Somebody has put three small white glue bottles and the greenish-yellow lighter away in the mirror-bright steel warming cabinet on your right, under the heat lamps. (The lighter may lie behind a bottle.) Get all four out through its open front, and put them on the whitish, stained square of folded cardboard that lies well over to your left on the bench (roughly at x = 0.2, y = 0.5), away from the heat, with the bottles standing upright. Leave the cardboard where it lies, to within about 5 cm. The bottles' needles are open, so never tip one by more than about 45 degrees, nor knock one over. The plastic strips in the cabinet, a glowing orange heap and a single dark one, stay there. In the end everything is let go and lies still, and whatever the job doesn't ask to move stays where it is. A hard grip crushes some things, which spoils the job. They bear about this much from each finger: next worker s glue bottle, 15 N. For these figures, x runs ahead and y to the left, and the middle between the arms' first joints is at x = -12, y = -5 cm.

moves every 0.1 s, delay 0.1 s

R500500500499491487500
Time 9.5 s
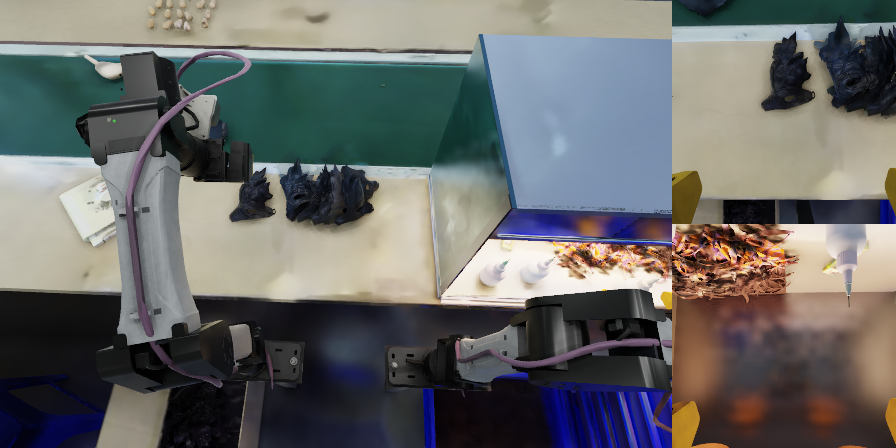C564 R618650290507557582400502507094 L442630342503590544600498497094

R500500500499483475500
R500500500498472458500
R500500500497465447500
R500500500497460440500
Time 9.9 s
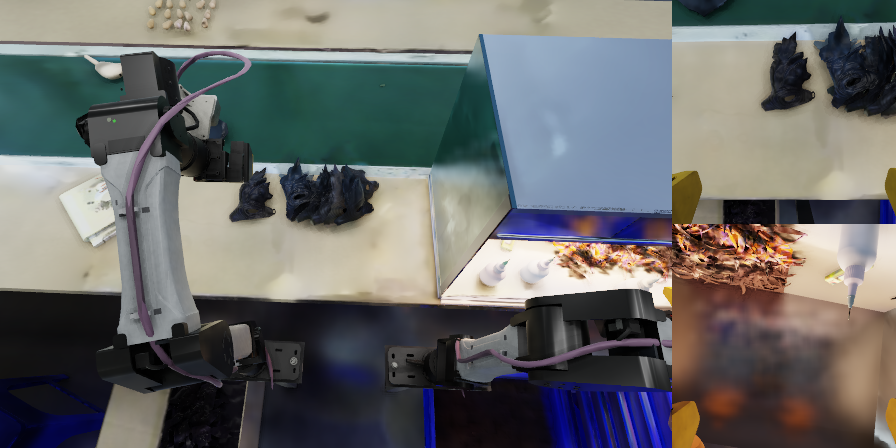C564 R618650290507557582404525491094 L442630342503590544600498497094

R500500500496457436500
R500500500496455434500
R500500500496455433500
R501499500497454432500
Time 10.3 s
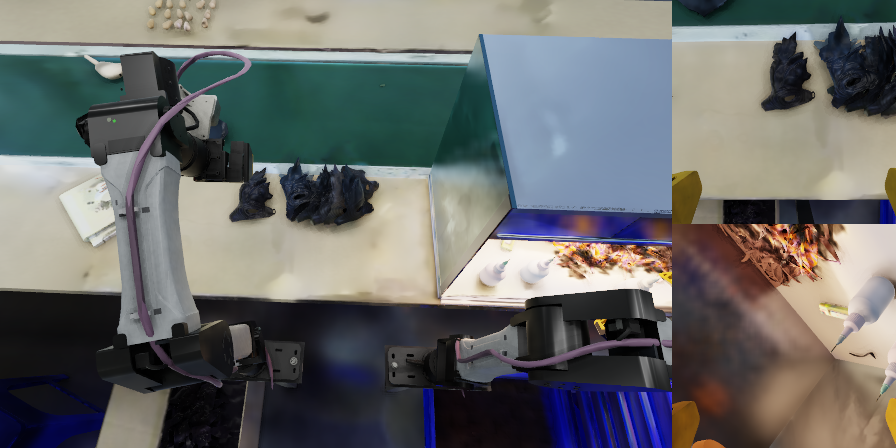C564 R618650290507557582443570457094 L442630342503590544600498497094

R501499500497454432500
R501499500497454432500
R501499500497454432500
R501499501497454432500
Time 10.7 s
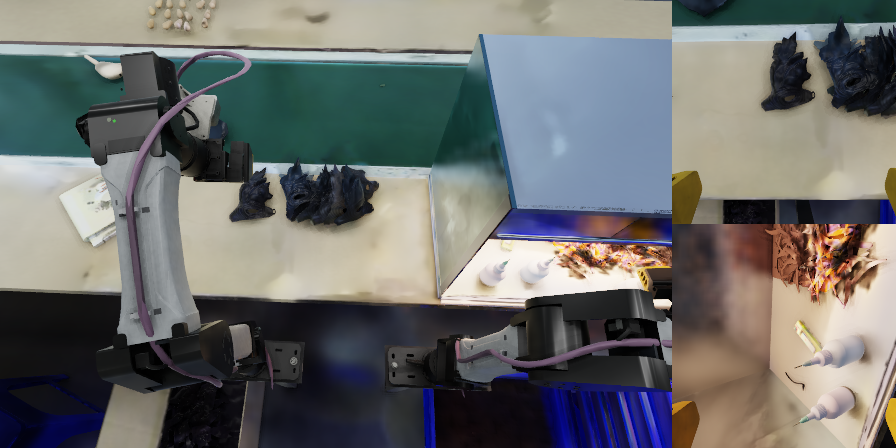C564 R618650290507556583516581444094 L442630342503590544600498497094

R501498501497454432500
R501498501497458438500
R501498501497462443500
R501498501499473460500
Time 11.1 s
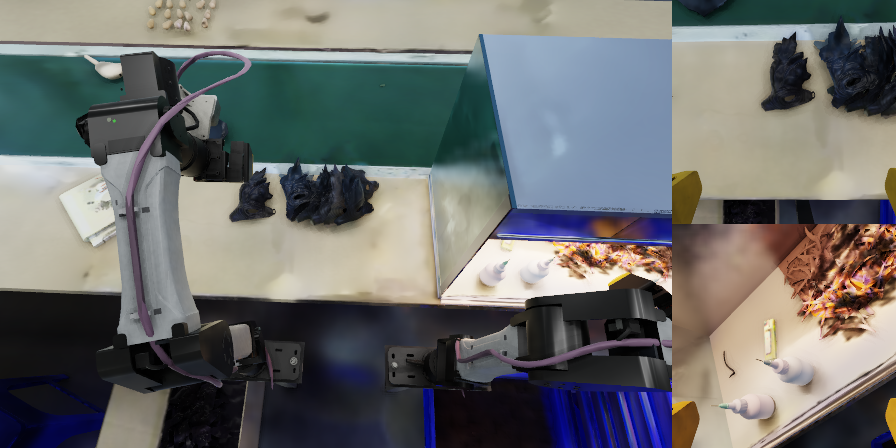C564 R618651290506556583578549461094 L442630342503590544600498497094

R501498501500483475500
R500497501500491486500
R500497501501495492500
R500497501501497496500
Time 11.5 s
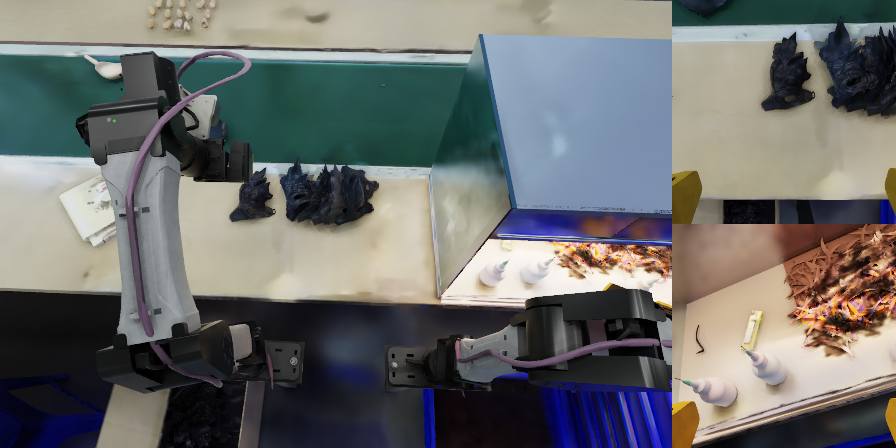C564 R618651290506556583593527475094 L442630342503590544600498497094

R500497501501498497500
R500497501
R500497501
R500498501
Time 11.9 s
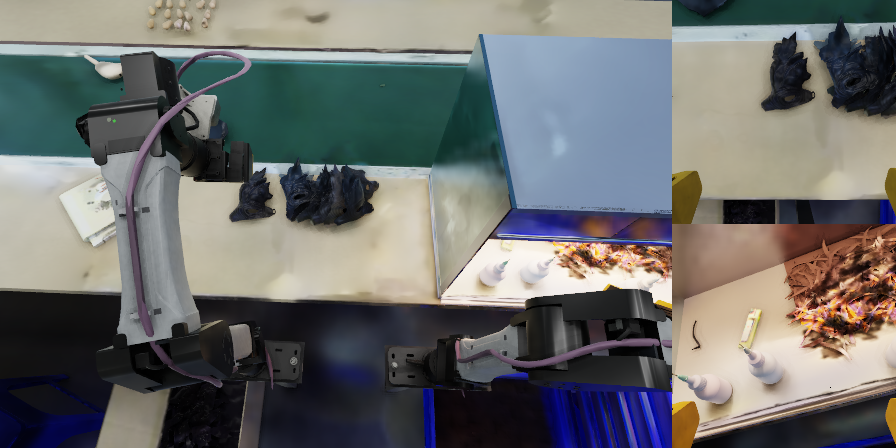C564 R618651290506556583594524477094 L442630342503590544600498497094

R500498501
R500498501
R500498501
R500497501
R495500502501501500495
R490503502500501500495
R480509503499500498495
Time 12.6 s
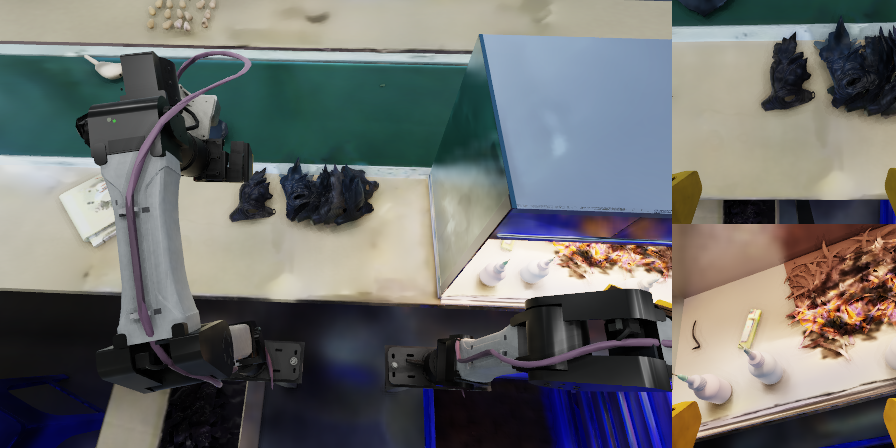C564 R618651290506556583595524477091 L442630342503590544600498497094

R473513504498500496495
R469515504497499494495
R470517504496499492495
R471519503495499492495
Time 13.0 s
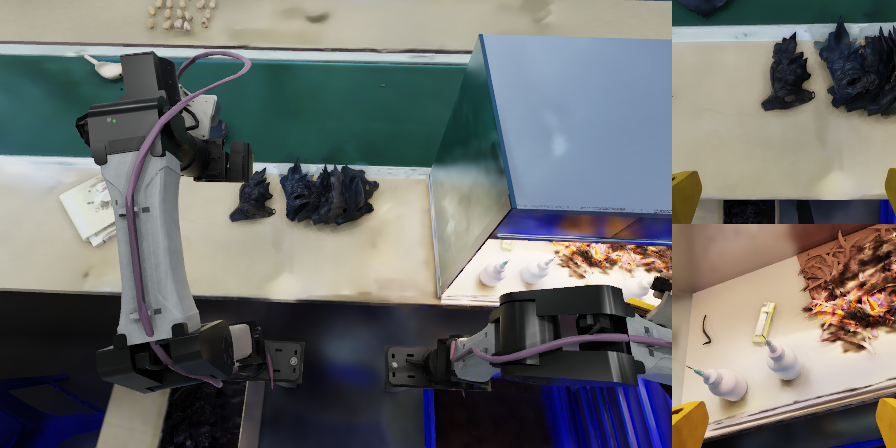C564 R607655292506556583595523477083 L442630342503590544600498497094

R471521503495498492495
R472522502494498492495
R472524502493498492495
R471524502493497491495
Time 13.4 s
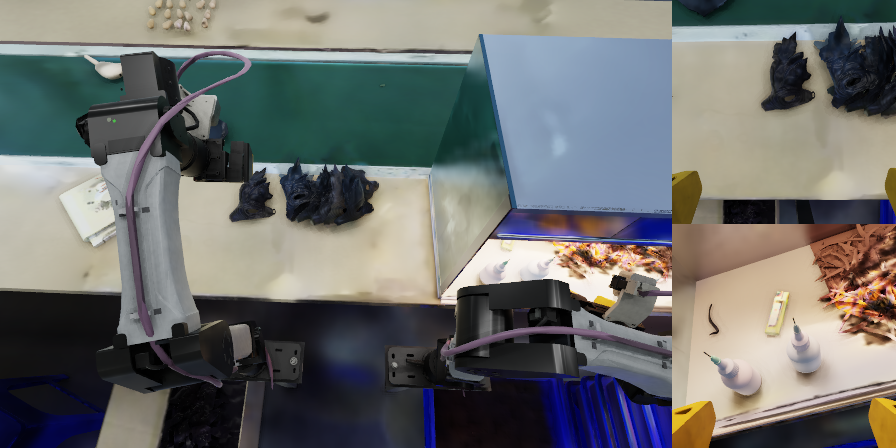C564 R598659293509557582596518477076 L442630342503590544600498497094

R471524502493497491495
R472525501493498492495
R473525501493498493500
R481520500494498494500
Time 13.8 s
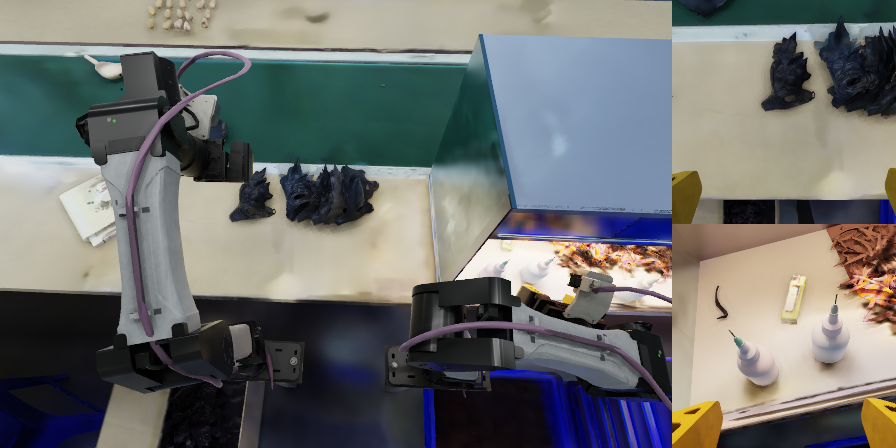C564 R588664295511559580597511478070 L442630342503590544600498497094

R484518500494498495500
R487517499495499496500
R485518499495499496500
R487516499495499496500
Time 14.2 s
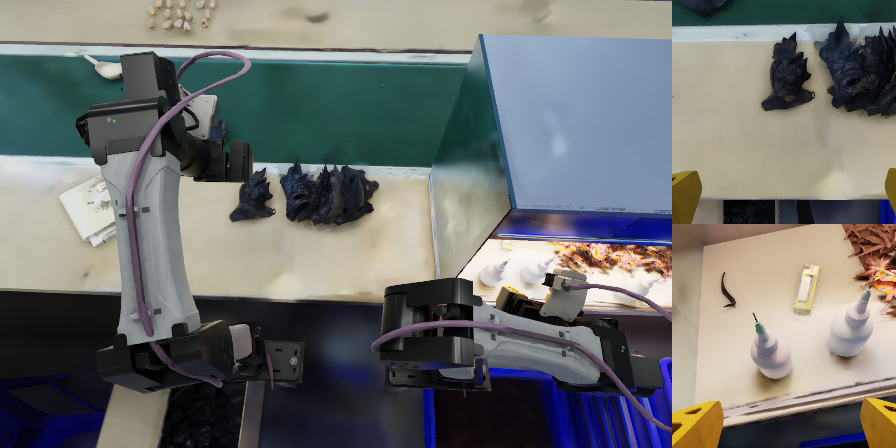C564 R582668296512560579598507479069 L442630342503590544600498497094

R492513499495499497500
R494513499495499498500
R494513498496499498500
R492514498496500498500
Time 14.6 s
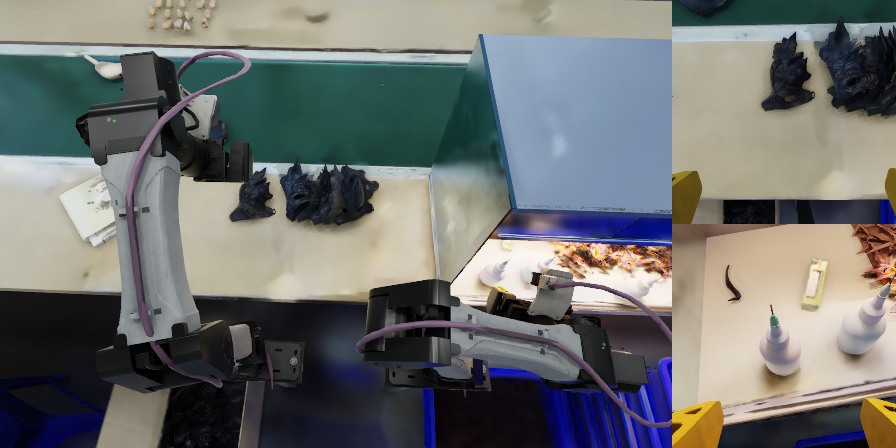C564 R580669297513561578598504480069 L442630342503590544600498497094

R492514498496500498500
R492513498496500498500
R494512498496500499500
R496511498496500500500
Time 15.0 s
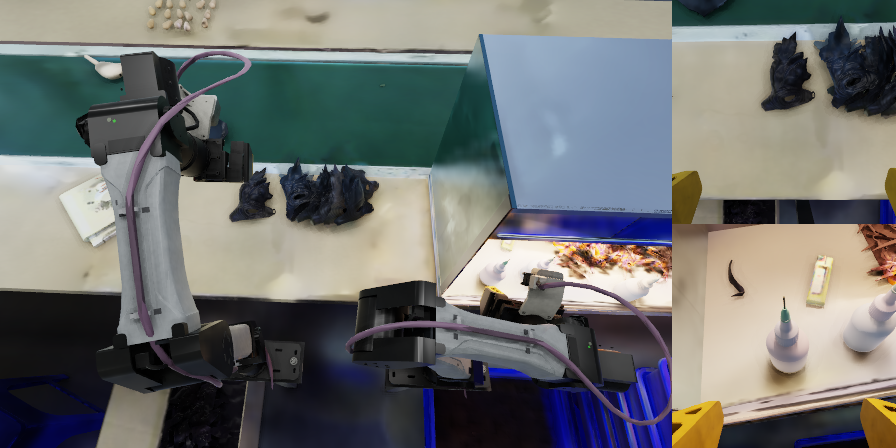C564 R577671297514561578598502481069 L442630342503590544600498497094

R497510498496500500500
R498510498496500500500
R498510497497500500500
R498510497497500500500
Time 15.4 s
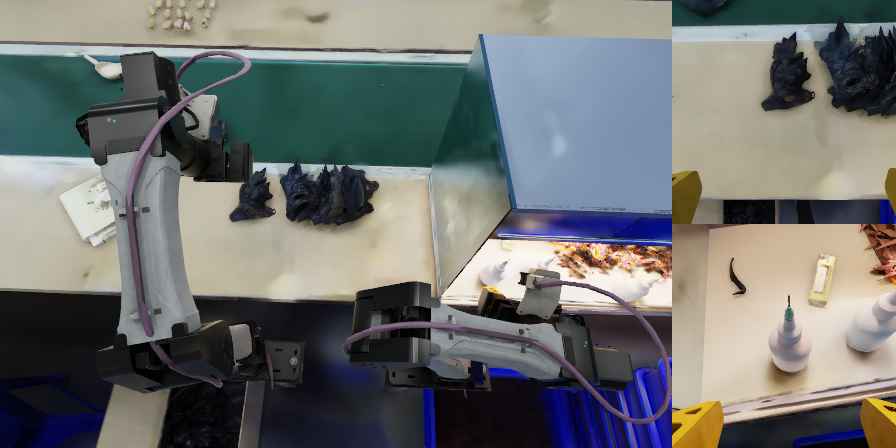C564 R576672297514562577598501481069 L442630342503590544600498497094

R500508497
R501504498
R502502499
hold
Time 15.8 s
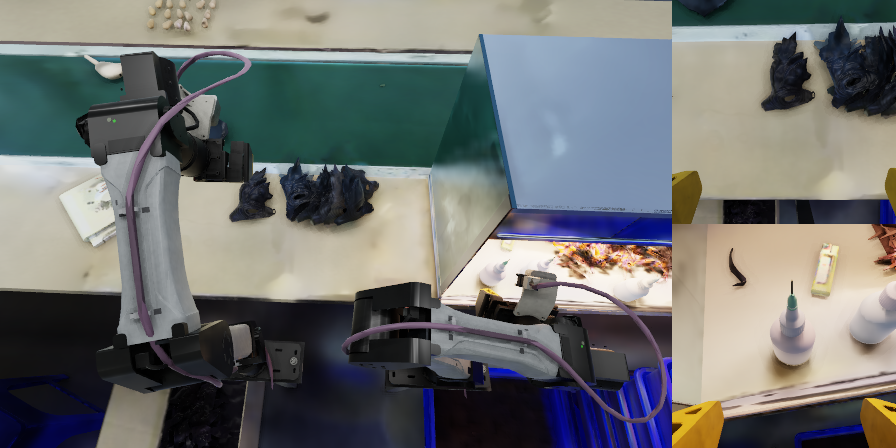C564 R576673296514564576598501481069 L442630342503590544600498497094

hold
hold
hold
R500503504
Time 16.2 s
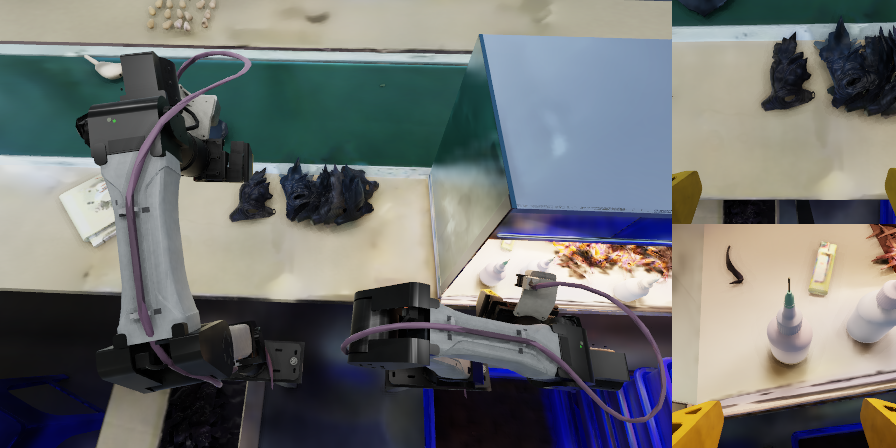C564 R576674296514564576598500481069 L442630342503590544600498497094

R501506507
R503511513
R506515517
R510518521500503500500
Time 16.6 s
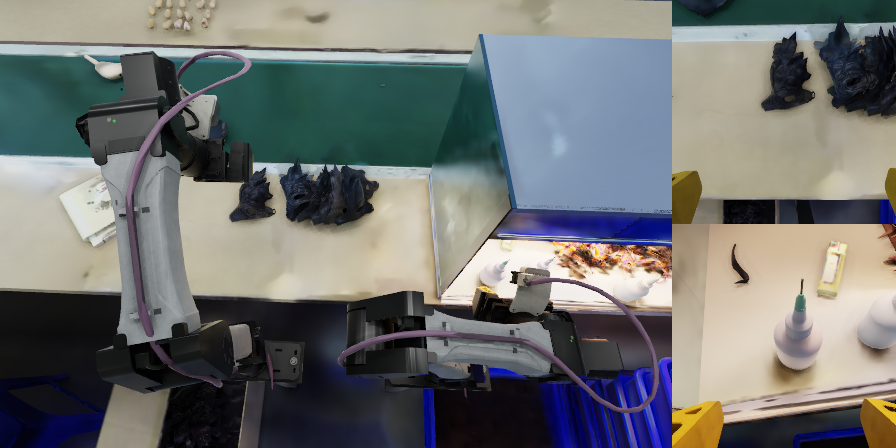C564 R575677299511564576599501484069 L442630342503590544600498497094

R514518522500505500500
R518516522500506499500
R521513522501507497500
R520508516501507497500
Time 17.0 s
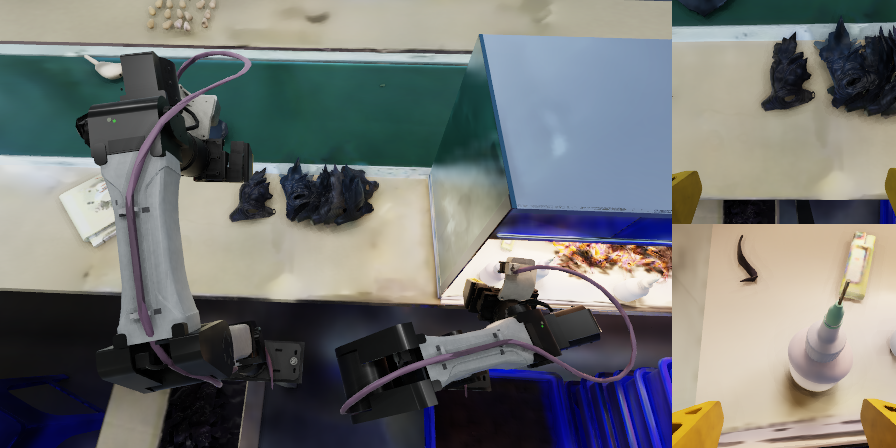C564 R574684306508565576599503487069 L442630342503590544600498497094

R520506514502507497495
R519504514502506497495
R515505514502504497495
R513504513501504497500
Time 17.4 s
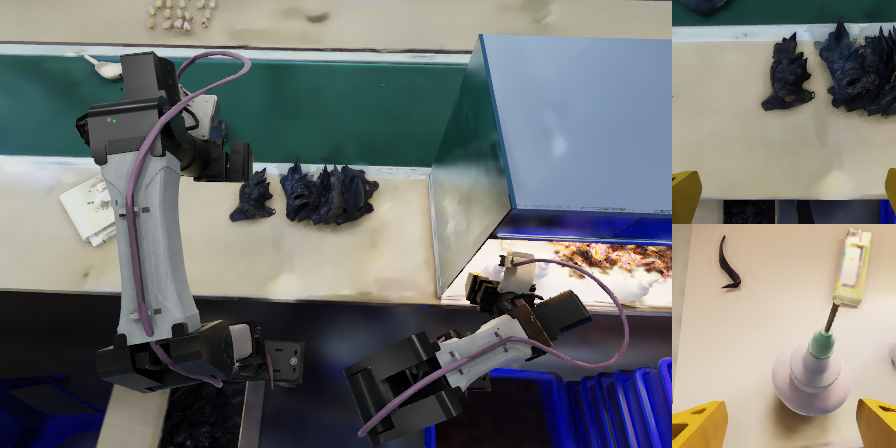C564 R577688310510565575599504483064 L442630342503590544600498497094

R513500509502504496500
R511499508502503496500
R510500508502503497500
R509501509501502497500
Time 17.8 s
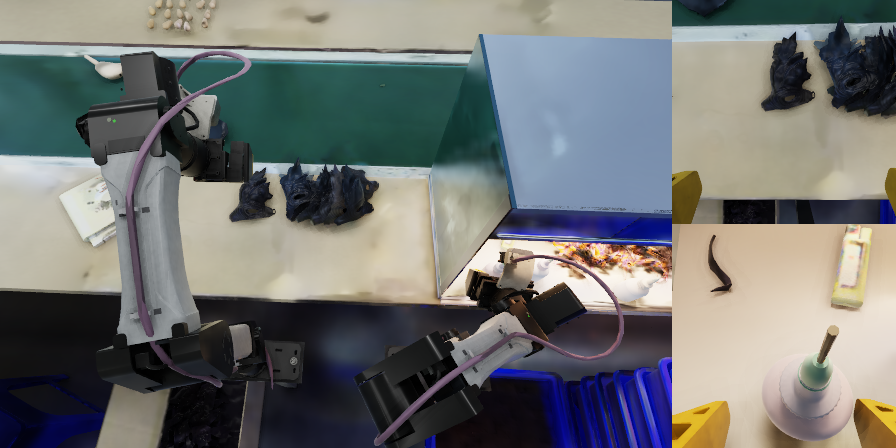C564 R578690313511565575598504482062 L442630342503590544600498497094

R509502510501501497500
R509501509501502497500
R509499507502502497500
R508497504502502496500
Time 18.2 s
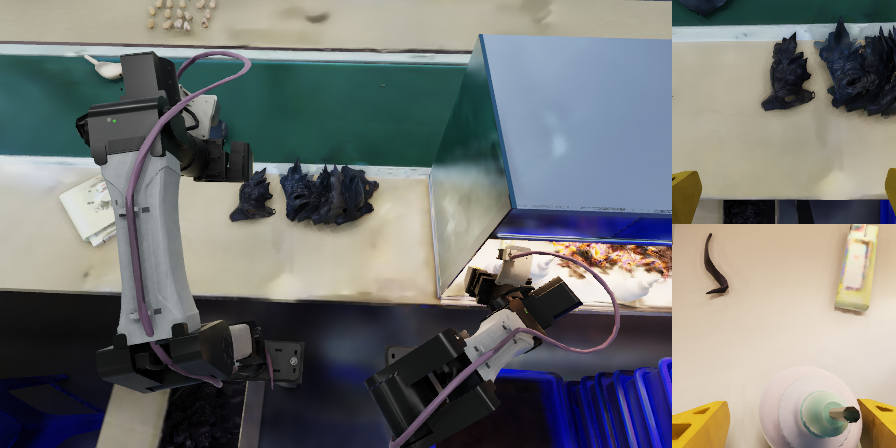C564 R578692315511566574598505482062 L442630342503590544600498497094

R508495504502501496500
R507496503502501497500
R506496503502501497500
R505497502
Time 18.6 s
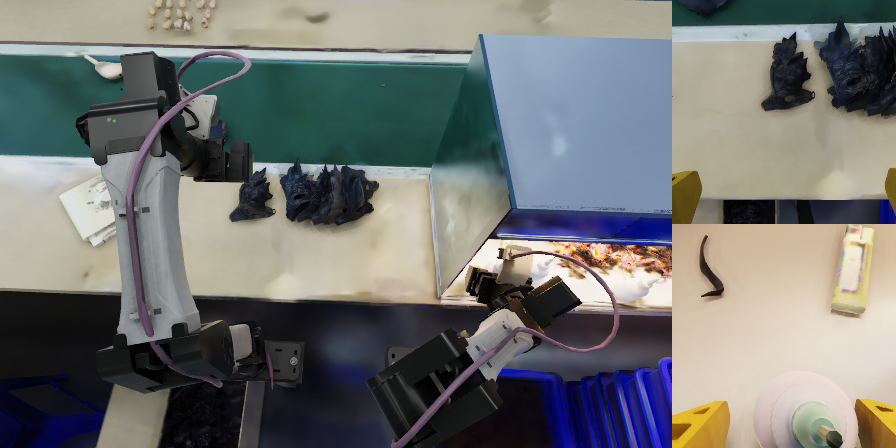C564 R579692315512565575598503481062 L442630342503590544600498497094

R503498501
hold
hold
hold
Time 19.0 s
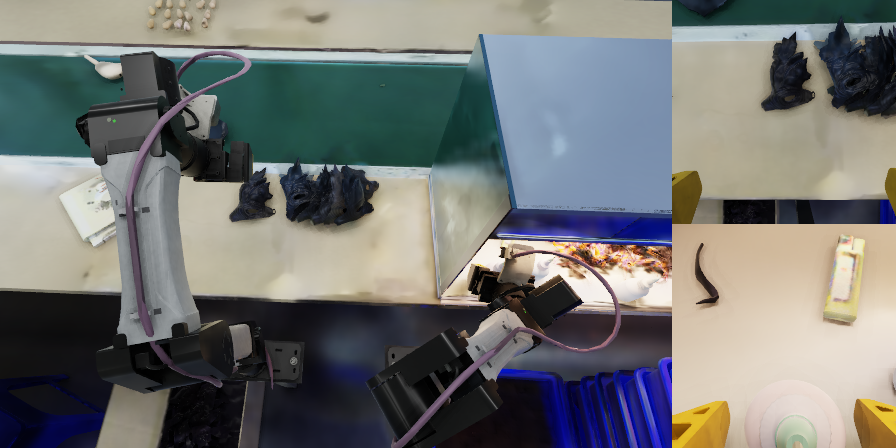C564 R580691316514564576598502481062 L442630342503590544600498497094

hold
R500500500499500500495
R500500500499500500495
R500500500500500500495
R500500500500500500495
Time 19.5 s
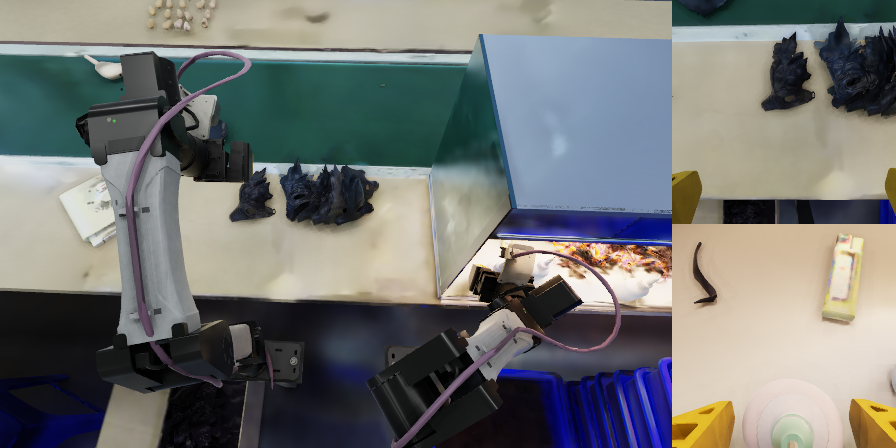C564 R580691315514564575598501480057 L442630342503590544600498497094

R499500500500500500495
R499500500500500500495
R499500500500500500495
R499500500500500500495
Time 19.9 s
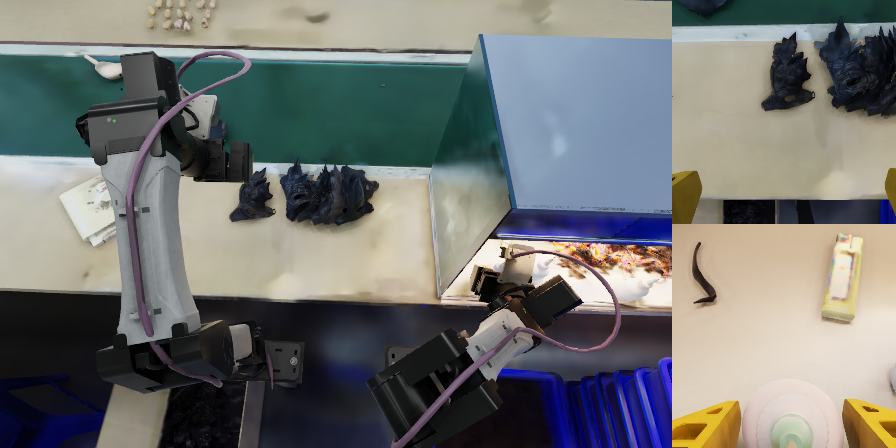C564 R580691315514564575598502480050 L442630342503590544600498497094

R500500500500500500495
R500500500500500500495
R500500500500500500495
hold
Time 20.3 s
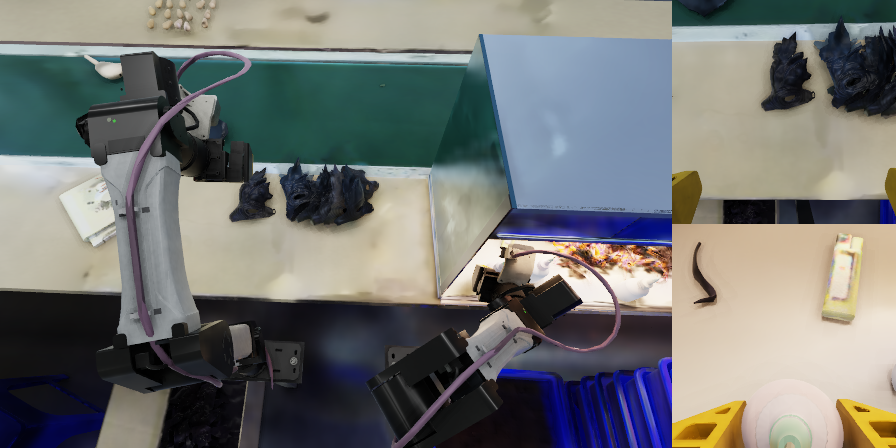C564 R580691315514564575598502480044 L442630342503590544600498497094

hold
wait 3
R500491500
R500483500
R500469497500502500500
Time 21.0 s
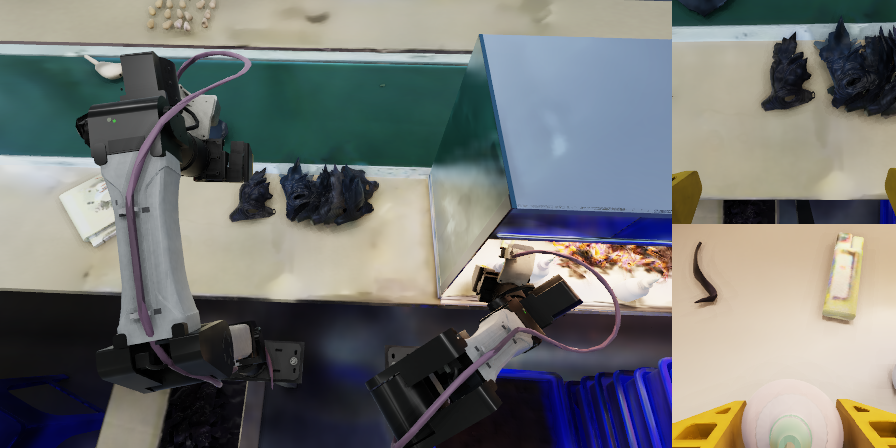C564 R580691315514565575598502480043 L442630342503590544600498497094

R502457496500504500500
R500458486500512501500
R496467476499519503500
R492481471498522506500
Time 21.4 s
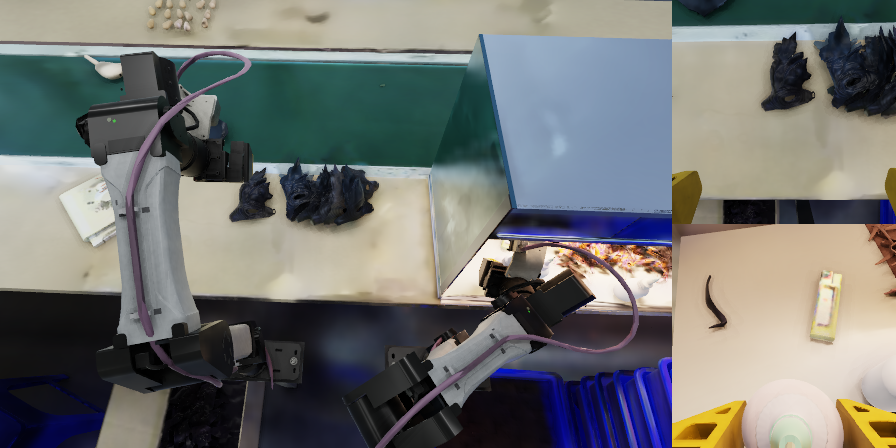C564 R580679314520562576597498475043 L442630342503590544600498497094

R494488472497521507500
R496490476497518506500
R498492480497516506500
R500491487498511503500
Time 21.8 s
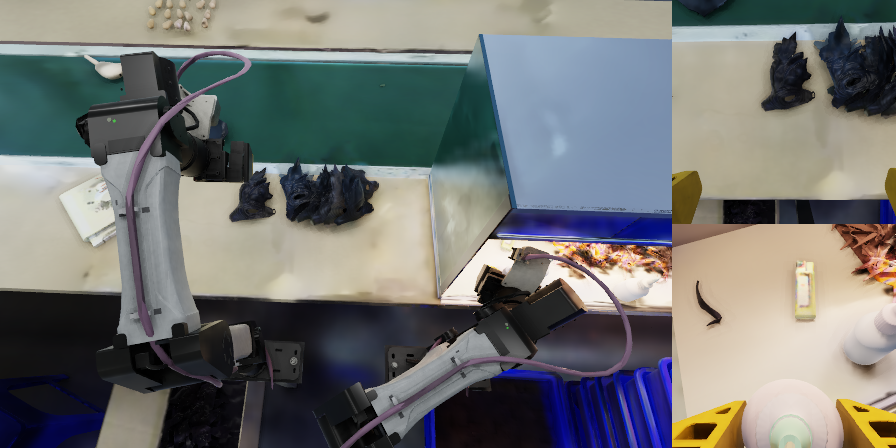C564 R577675307532563571591501458043 L442630342503590544600498497094

R501490489499510502500
R502489490500509500500
R502487490501509499500
R502485491501508498500
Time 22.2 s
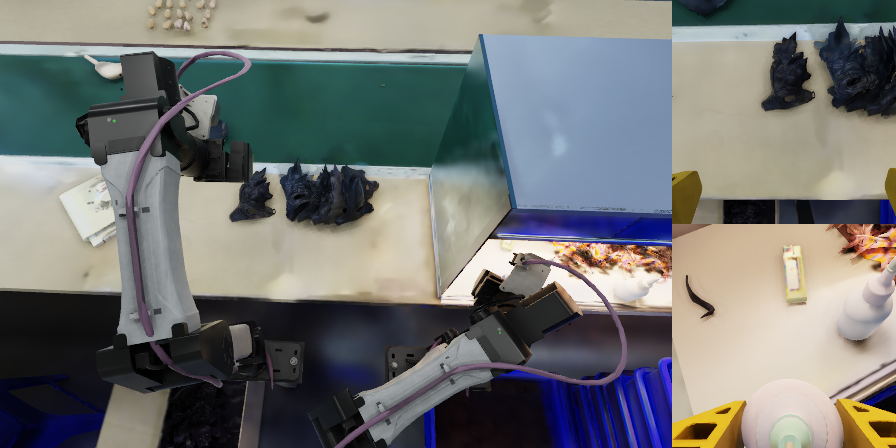C564 R576675304535566567587503451043 L442630342503590544600498497094

R502485491501508498500
R502486492501507498500
R503488494501506498500
R504489496500504498500
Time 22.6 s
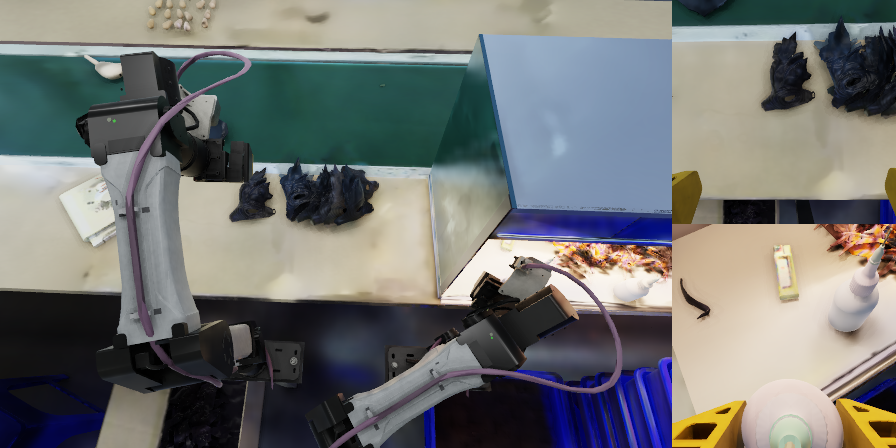C564 R575674302539566565584503446043 L442630342503590544600498497094

R504489497501503498500
R505488499501502497500
R505487499501502497500
R504489500501501497500
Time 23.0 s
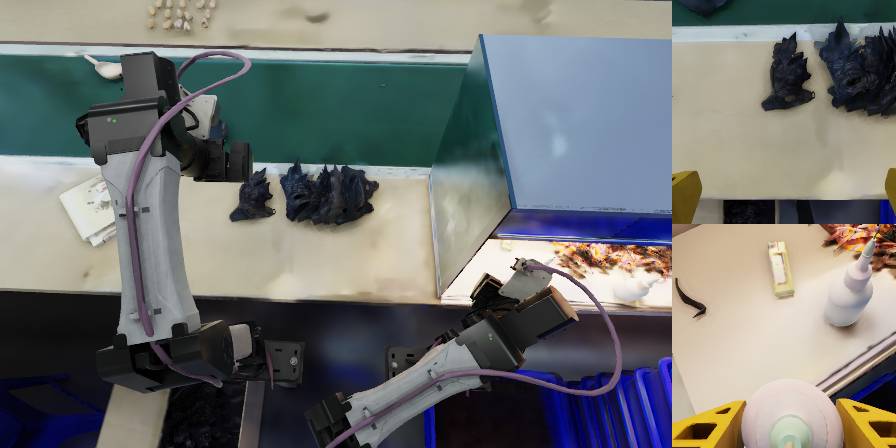C564 R575673301540566563583503444043 L442630342503590544600498497094

R503494500
hold
hold
hold
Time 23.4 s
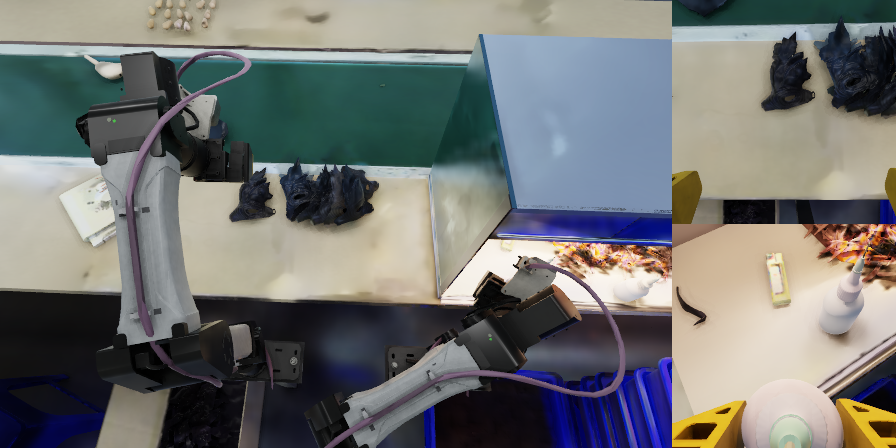C564 R576671301542565564582502443043 L442630342503590544600498497094

R498497495500504500500
R496494489500508501500
R488489481500513501500
R481485475500516501500
R470486474500510503500
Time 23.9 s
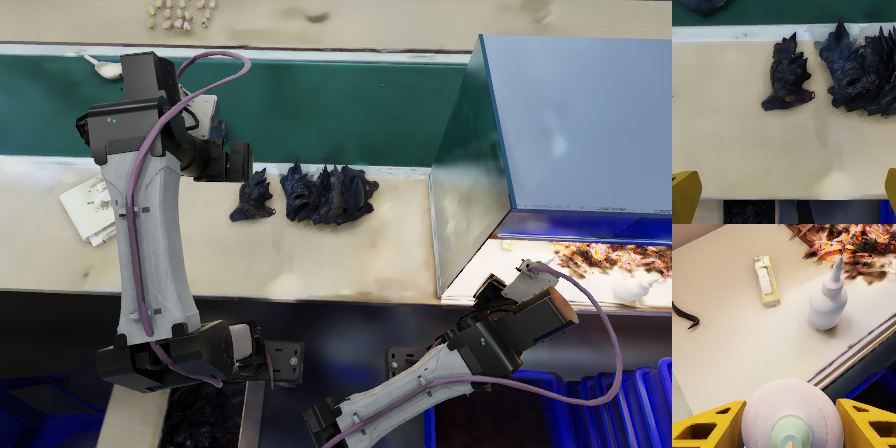C564 R574666297549563560577501436043 L442630342503590544600498497094

R464489474499504506500
R466494474498502508500
R464498482497492508500
R462500489497483507500
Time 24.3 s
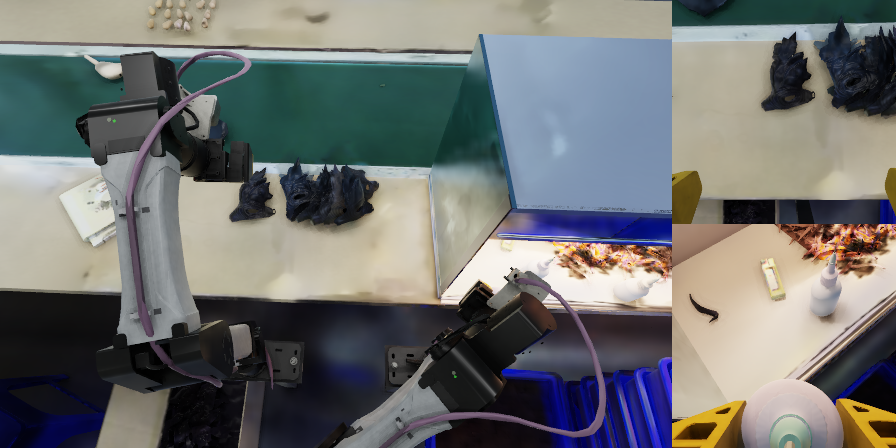C564 R563660292547563562577504437043 L442630342503590544600498497094

R465502492497479507500
R470501492498479506500
R472502494499477505500
R475502496499478504500
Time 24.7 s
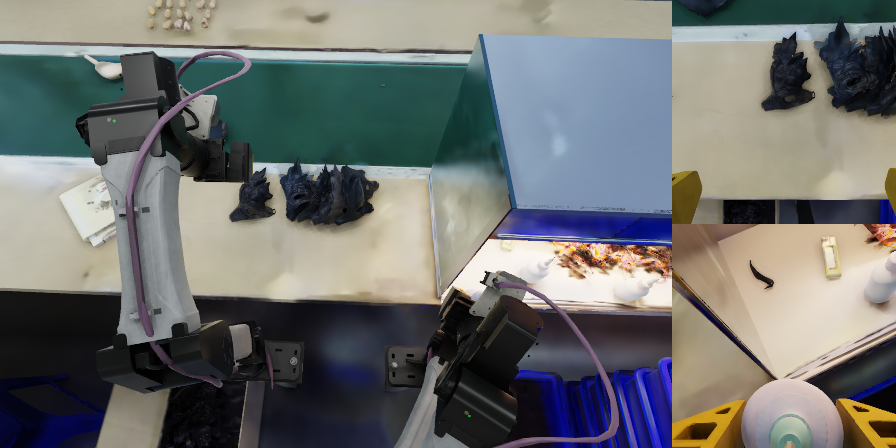C564 R553659291526566570591509458043 L442630342503590544600498497094

R477503497500479504500
R477503499500478503500
R475505502501476504500
R476506503501475504500
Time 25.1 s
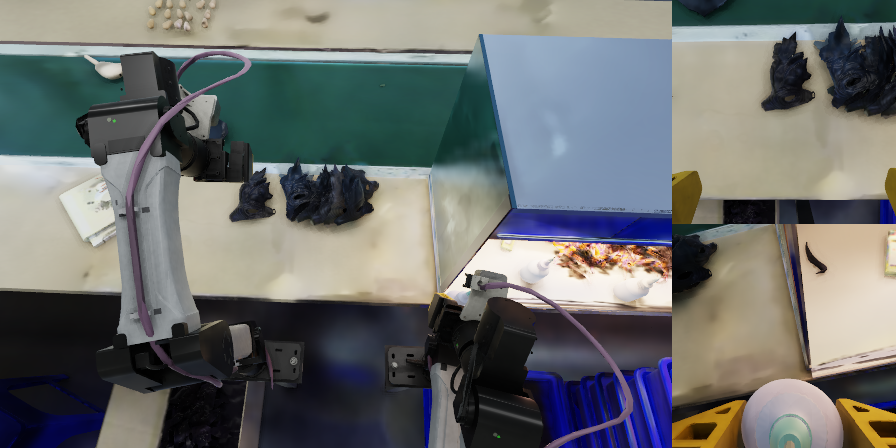C564 R546659291506567574598511482043 L442630342503590544600498497094

R473511508501474505500
R472514513502475504500
R474517523503480503500
R472517529505481503500
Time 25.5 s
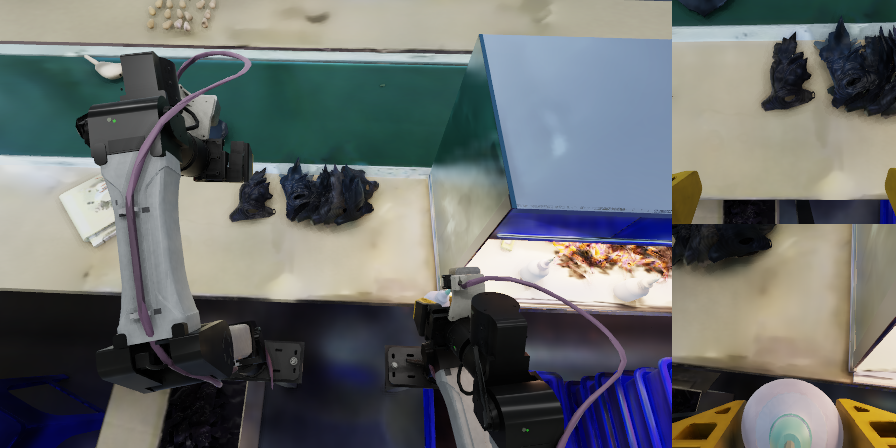C564 R538663292482568570598516511043 L442630342503590544600498497094

R472513528505481502500
R471512529505483501500
R472511531506485500500
R474514535507489499500
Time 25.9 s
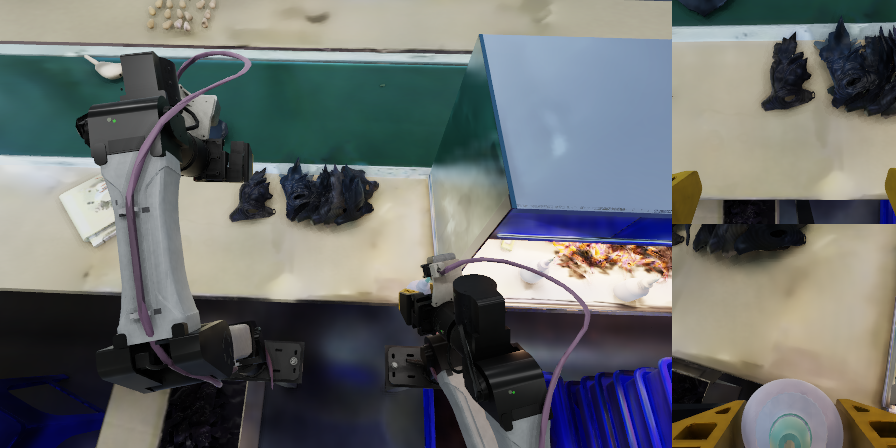C564 R530669299468568566594517528043 L442630342503590544600498497094

R480515539507495498500
R482514541508497497500
R482513541509497497500
R483513541510497497500
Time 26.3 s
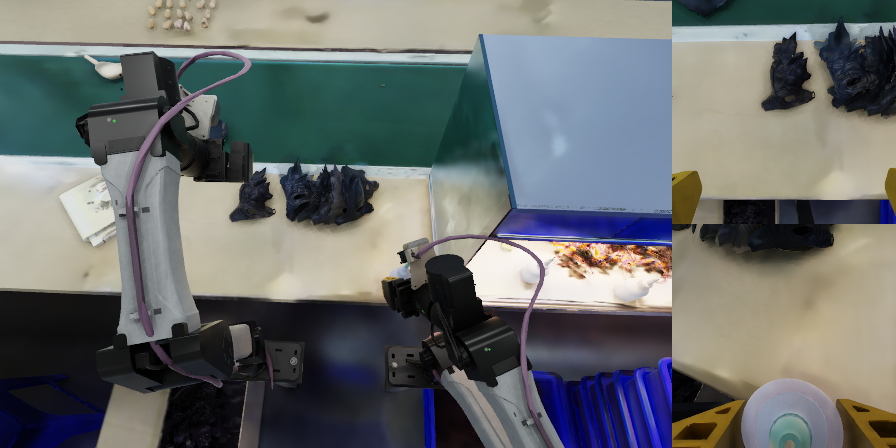C564 R525676308466570563593514535043 L442630342503590544600498497094

R484513542511497497500
R485513541512497496500
R486512539513497497500
R489505530513497498500
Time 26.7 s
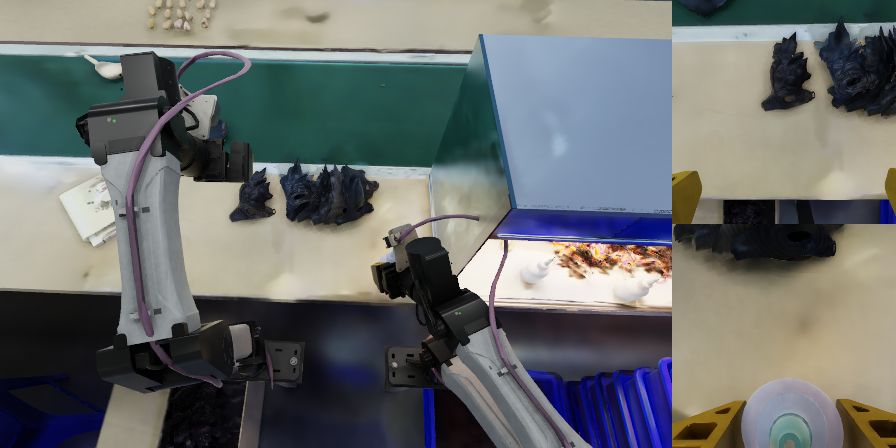C564 R521683319469571563593509536043 L442630342503590544600498497094

R490503527512497499500
R492504523511497499500
R493506520510498498500
R495508516508498498500
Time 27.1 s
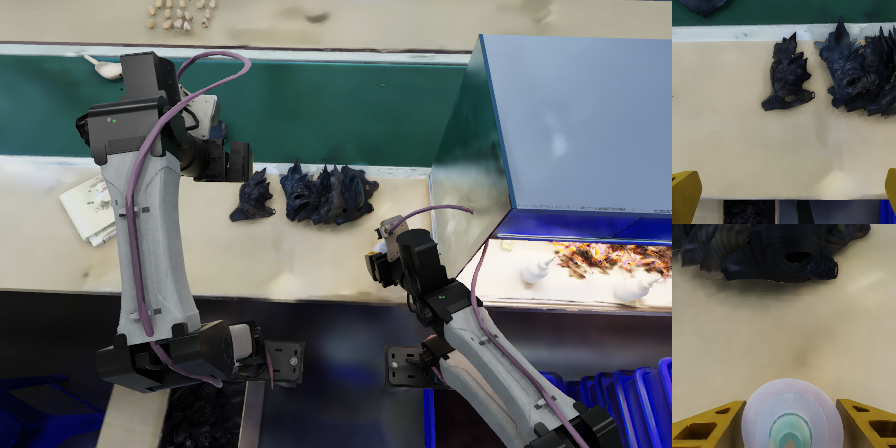C564 R519687326469568566592506538043 L442630342503590544600498497094

R497504511507498498500
R497502508507498499500
R498503505506498500500
R499509502504499499500
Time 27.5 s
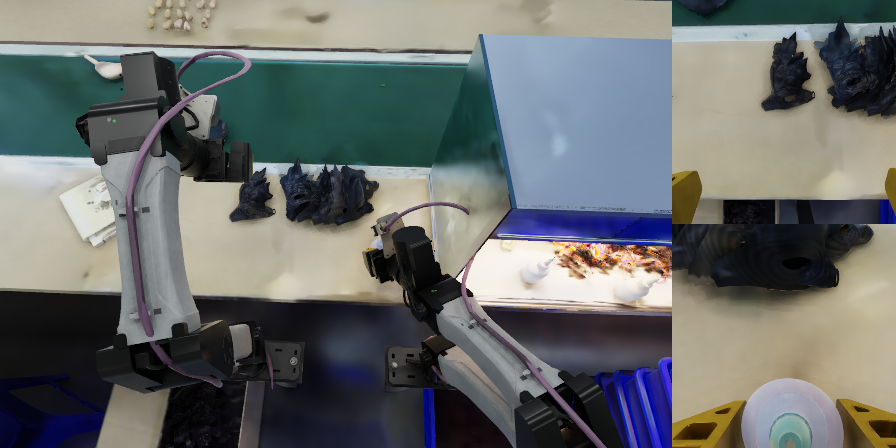C564 R518689329469567568592503538043 L442630342503590544600498497094

R500511501503499499500
R499511501503498499500
R499508501504499499500
R499505500504498499500
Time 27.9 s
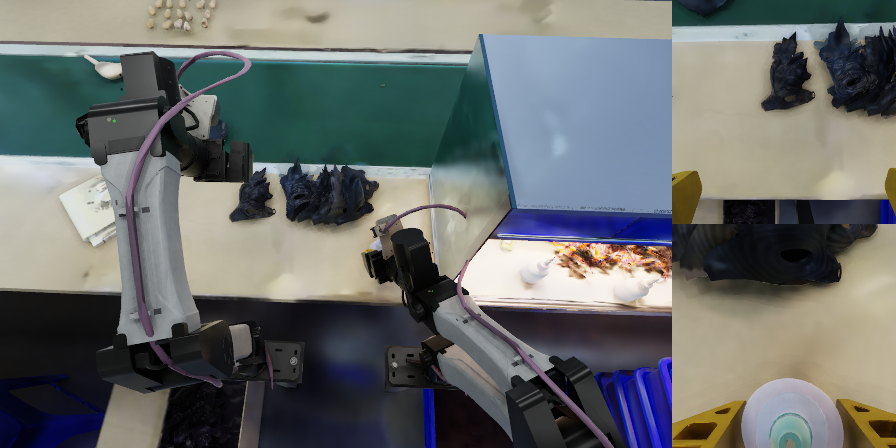C564 R518692330470567568592503538043 L442630342503590544600498497094

R499502500504498499500
R500501500503499499500
R500502499
R500504498
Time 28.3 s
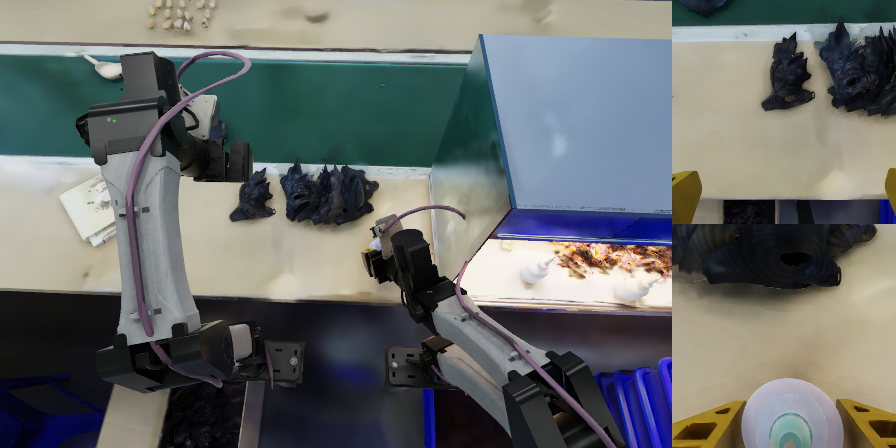C564 R518692330469565569592503538043 L442630342503590544600498497094

R500503498
R500502498
hold
hold
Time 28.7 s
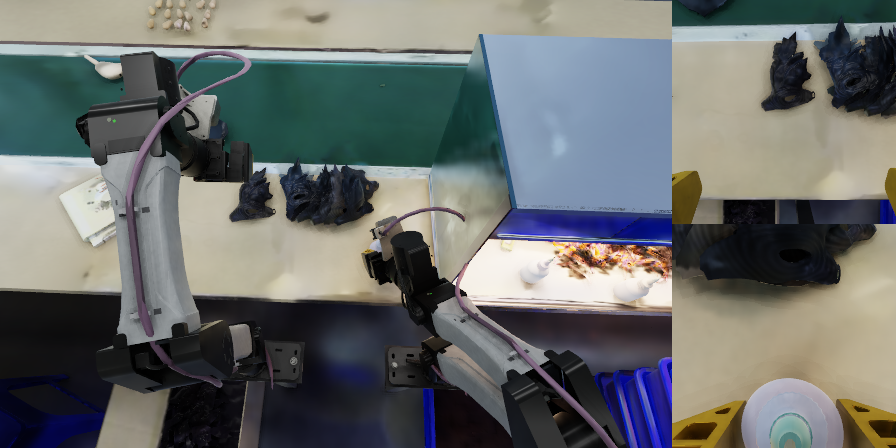C564 R518693330470565570592501539043 L442630342503590544600498497094

hold
R500501499500499500524 L500500500500500500495
R500501499500500500524 L500500500500500500495
R500501499500500500514 L500500500500500500495
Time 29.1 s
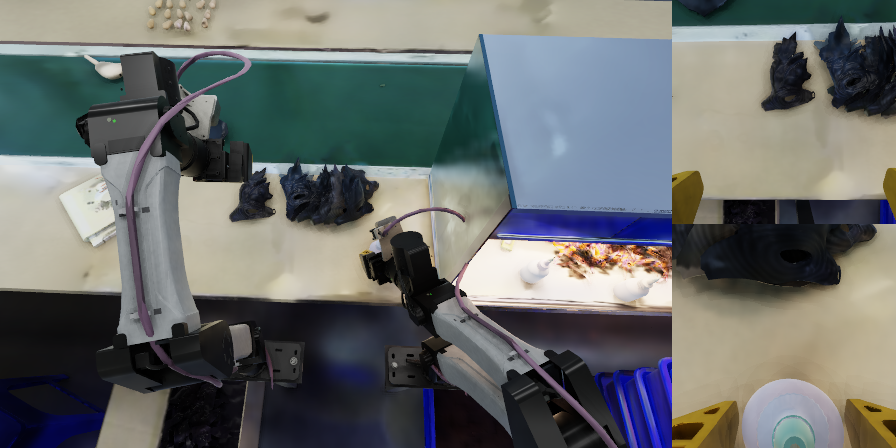C564 R518693330470565570592501539060 L442630342503590544600498497091

L500500500500500500495
L500500500500500500495
L500500500500500500495
L500500500500500500495
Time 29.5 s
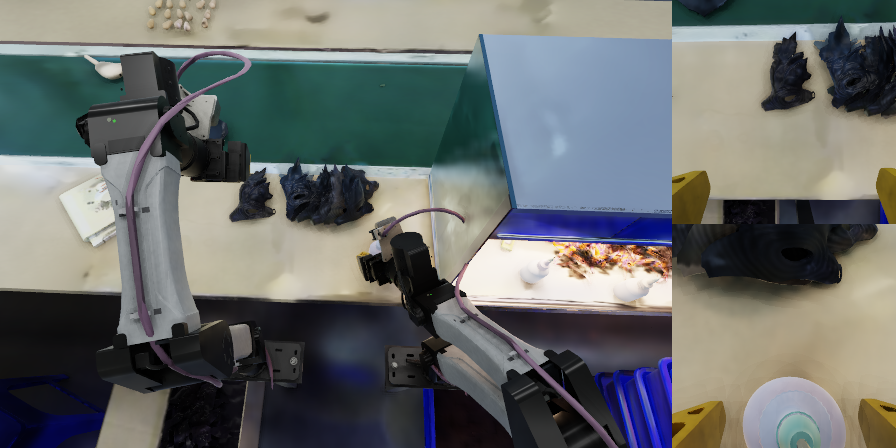C564 R518693330470565570592501539067 L442630342503590544600498497084

L500500500500500500495
L500500500500500500495
L500500500500500500495
L500500500500500500495
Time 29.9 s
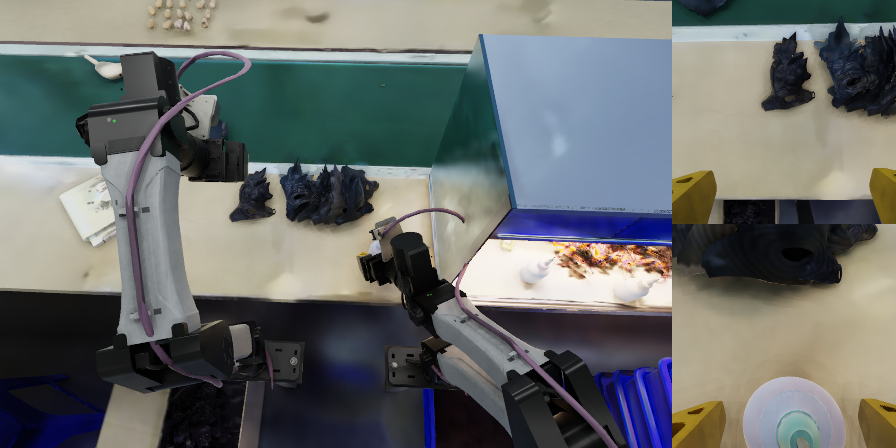C564 R518693330470565570592501539067 L442630342503590544600498497077

L500500500500500500495
L500500500500500500495
L500500500500500500495
hold
